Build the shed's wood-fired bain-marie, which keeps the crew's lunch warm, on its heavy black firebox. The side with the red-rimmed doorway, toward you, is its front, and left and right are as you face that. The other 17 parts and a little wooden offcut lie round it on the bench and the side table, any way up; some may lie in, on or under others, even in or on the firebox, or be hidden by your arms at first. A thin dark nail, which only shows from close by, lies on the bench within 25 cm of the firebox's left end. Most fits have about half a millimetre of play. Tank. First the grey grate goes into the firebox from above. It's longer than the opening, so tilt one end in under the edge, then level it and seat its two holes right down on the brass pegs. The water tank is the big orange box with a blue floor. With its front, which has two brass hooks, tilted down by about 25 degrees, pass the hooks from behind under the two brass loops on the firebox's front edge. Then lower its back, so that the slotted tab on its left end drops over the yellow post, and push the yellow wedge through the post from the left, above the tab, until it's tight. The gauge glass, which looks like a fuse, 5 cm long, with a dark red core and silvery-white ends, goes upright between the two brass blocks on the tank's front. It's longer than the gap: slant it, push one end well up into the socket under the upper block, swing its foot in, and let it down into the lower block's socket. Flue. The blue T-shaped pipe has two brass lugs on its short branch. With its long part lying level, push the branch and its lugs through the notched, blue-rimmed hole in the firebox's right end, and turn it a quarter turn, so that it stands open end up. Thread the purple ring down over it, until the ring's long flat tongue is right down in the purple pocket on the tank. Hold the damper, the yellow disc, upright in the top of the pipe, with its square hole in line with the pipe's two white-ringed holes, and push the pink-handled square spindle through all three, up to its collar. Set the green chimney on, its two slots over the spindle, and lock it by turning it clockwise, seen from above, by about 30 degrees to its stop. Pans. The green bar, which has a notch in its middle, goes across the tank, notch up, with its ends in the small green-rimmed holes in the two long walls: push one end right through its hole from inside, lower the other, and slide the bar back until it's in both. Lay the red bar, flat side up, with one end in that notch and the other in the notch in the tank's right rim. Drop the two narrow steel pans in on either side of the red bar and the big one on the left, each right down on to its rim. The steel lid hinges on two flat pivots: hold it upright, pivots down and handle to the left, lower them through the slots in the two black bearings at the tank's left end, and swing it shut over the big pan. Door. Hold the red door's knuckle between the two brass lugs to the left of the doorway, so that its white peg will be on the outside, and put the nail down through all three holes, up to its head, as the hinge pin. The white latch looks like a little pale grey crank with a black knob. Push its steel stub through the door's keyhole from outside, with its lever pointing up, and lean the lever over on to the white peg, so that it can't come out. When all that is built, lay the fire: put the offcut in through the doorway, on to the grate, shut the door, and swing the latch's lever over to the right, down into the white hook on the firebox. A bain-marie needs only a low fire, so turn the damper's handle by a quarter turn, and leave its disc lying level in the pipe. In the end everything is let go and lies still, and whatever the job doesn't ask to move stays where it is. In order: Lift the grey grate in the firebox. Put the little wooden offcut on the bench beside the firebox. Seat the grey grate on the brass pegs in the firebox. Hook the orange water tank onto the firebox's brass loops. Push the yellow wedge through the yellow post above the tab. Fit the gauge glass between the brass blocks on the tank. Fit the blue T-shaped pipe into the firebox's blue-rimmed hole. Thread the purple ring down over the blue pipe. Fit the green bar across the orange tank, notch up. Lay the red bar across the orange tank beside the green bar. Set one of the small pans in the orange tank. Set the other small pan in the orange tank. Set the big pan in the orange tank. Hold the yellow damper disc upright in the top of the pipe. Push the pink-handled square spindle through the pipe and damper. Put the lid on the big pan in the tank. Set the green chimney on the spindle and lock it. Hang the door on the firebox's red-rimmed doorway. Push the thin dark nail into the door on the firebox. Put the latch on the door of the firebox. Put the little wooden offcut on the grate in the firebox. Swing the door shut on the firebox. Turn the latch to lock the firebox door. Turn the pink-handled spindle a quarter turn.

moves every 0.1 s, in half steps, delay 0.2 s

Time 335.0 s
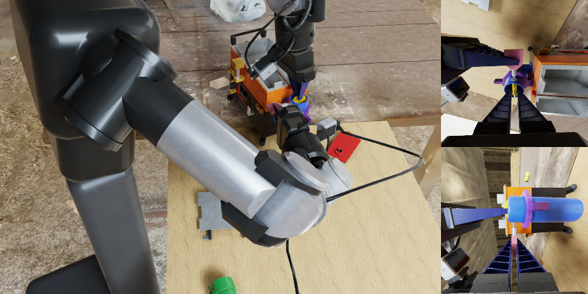C546 R533679456484510598505599490010e520628345 L548677460510599493460511591014e481587490

R500500500500500500500
R500500500
hold
hold
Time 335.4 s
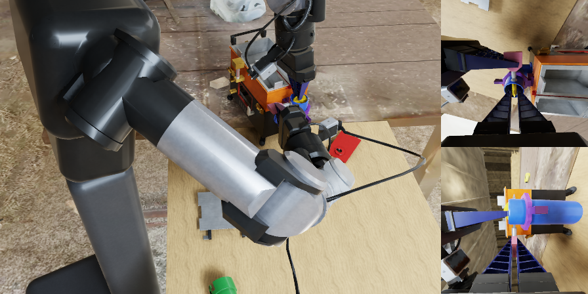C546 R534679456485510598505599491011e521628346 L548677460510599493460511591014e481587490

hold
hold
R500500500500500500519
R500500500500500500519
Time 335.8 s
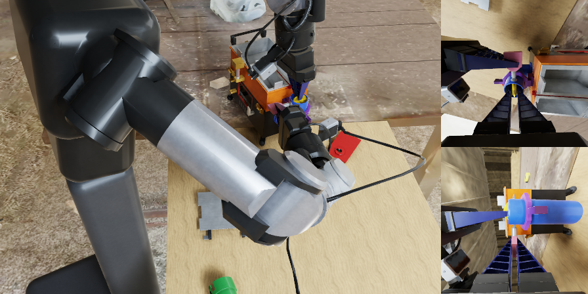C546 R534679456484510598504599491010e521628346 L548677460510599493460511591014e481587490

R498498500500500500511
hold
hold
hold
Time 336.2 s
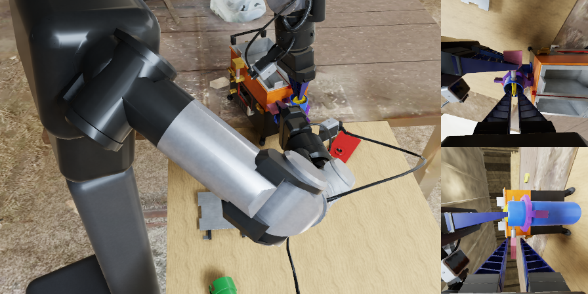C546 R535679456485510598505599490028e521628346 L548677460510599493460511591014e481587490

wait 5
R491498493
R484498486
R482498484
R482498486
R485498490
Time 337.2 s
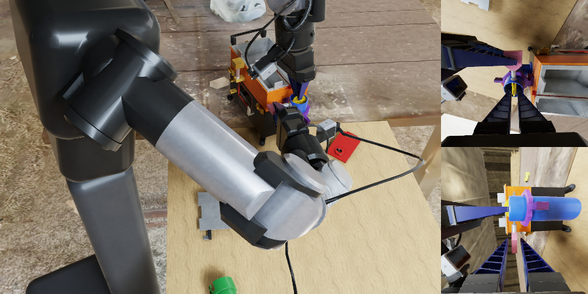C546 R532679454485510598505599490028e520628344 L548677460510599493460511591014e481587490

R491500495
R493500495
R491500493
R489500493
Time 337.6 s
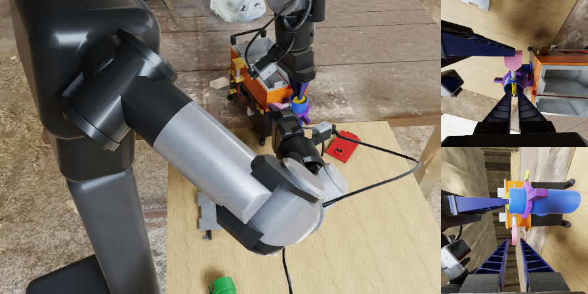C546 R530678452485510598505599491028e519627341 L548677460510599493460511591014e481587490

R489500493
R493500495
hold
hold
